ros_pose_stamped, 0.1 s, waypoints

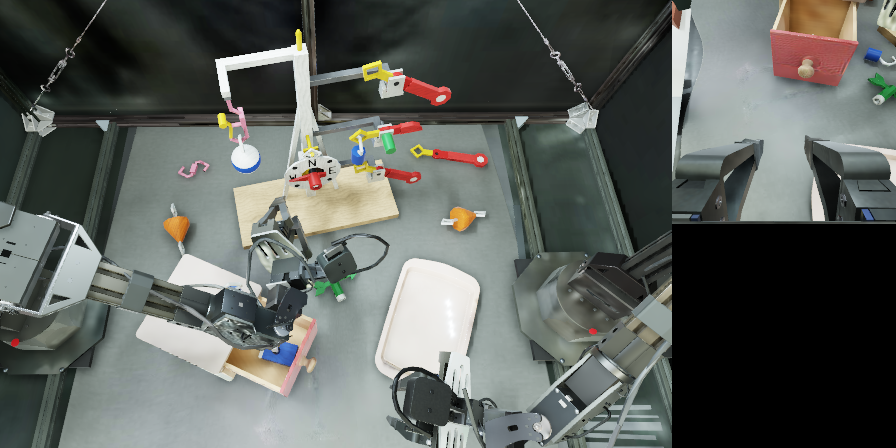R -161 -125 110, 16 69 -70, 98 -22 0, 35. L 137 39 139, 96 -7 -26, 27 33 90, 40. Camera -196 -27 821, 42 -2 -91, -2 -100 1
right_pose: {position: {x: -0.1614, y: -0.1249, z: 0.1101}, orientation: {x: -0.720, y: -0.578, z: -0.301, w: 0.239}}
right_gripper: {position: 0.0352}
left_pose: {position: {x: 0.1372, y: 0.0391, z: 0.1390}, orientation: {x: 0.475, y: 0.637, z: 0.329, w: 0.510}}
left_gripper: {position: 0.0399}

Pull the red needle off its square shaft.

right_pose: {position: {x: -0.1612, y: -0.1247, z: 0.1102}, orientation: {x: -0.722, y: -0.576, z: -0.301, w: 0.237}}
right_gripper: {position: 0.0356}
left_pose: {position: {x: 0.1434, y: -0.0028, z: 0.1614}, orientation: {x: 0.542, y: 0.466, z: 0.466, w: 0.521}}
left_gripper: {position: 0.0398}
